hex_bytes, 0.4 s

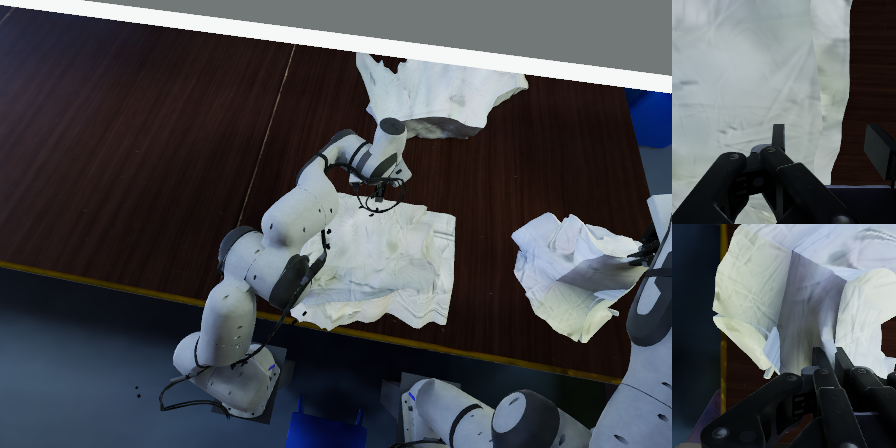R 626 633 187, 0 100 1, 8 -1 100, 9. L 153 995 542, 2 100 -2, 16 2 99, 63. Camera 1218, 0 92 39, 100 0 0

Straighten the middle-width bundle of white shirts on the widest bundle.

7FF802807800800800FFD8047FD86980380B8054BA
